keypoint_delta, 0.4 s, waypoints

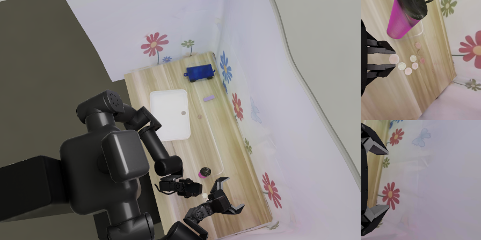R 233 1089 29, 83 32 45, 46 3 -89, 107. L 87 1388 36, 63 77 -7, -12 0 -99, 25. Camera 1430, 0 96 28, 100 0 0

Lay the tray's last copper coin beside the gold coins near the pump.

R500500500500500499500500499 L511516501502499507500499497
